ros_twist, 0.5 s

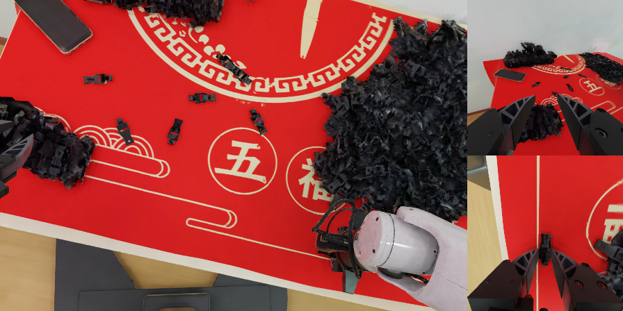R 180 -323 15, 0 1 -100, 97 -24 0, 21. L 363 246 182, 68 -53 -50, -56 -82 11, 50. Camera 148 -4 846, 27 -13 -96, -2 -99 13

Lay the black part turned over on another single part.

right_twist: {linear: {x: 0.097, y: 0.126, z: 0.135}, angular: {x: 0.70, y: -0.07, z: 0.03}}
right_gripper: {position: 0.010}
left_twist: {linear: {x: 0.022, y: -0.161, z: 0.013}, angular: {x: -0.37, y: -0.17, z: -0.71}}
left_gripper: {position: 0.048}
